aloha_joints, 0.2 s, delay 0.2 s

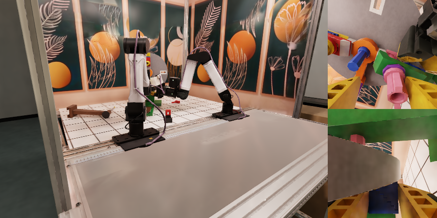R joints 45 122 44 83 20 92, 403 -2 139, 92 39 8, 5 8 -100, 36. L joints -37 97 28 74 -4 70, 357 52 197, 83 -55 8, -12 -32 -94, 61. Camera -667 608 328, 80 -54 -26, -55 -83 0
[-0.645, 1.696, 0.492, 1.283, -0.063, 1.229, 0.66, 0.784, 2.125, 0.771, 1.441, 0.355, 1.602, 0.39]

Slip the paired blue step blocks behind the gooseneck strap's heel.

[-0.641, 1.699, 0.488, 1.230, -0.048, 1.032, 0.67, 0.784, 2.125, 0.771, 1.441, 0.355, 1.602, 0.27]
